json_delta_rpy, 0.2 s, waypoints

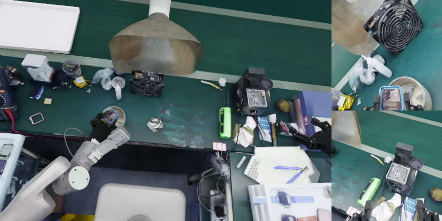R 359 -424 289, 75 33 -58, 42 -91 2, 70. L 402 144 83, 86 -21 -45, -47 -69 -56, 37. Camera 148 15 847, 37 -8 -93, 6 -99 11

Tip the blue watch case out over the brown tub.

{"left": {"position": {"x": -0.2, "y": -0.9, "z": -0.4}, "rotation": {"roll": 22.7, "pitch": -3.1, "yaw": -12.8}, "grip": 0.37}}
